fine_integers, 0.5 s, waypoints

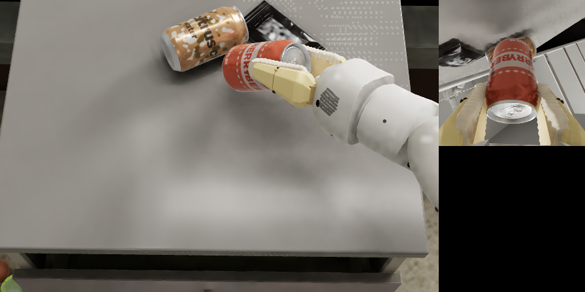R 657 -122 103, 64 67 -37, -53 74 41, 64. Camera 163 -42 913, 42 0 -91, 0 -100 0
65678,-12166,10290,-3546,20159,8170,6428

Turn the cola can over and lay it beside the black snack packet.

65112,-13036,7492,-7770,18497,5248,5791
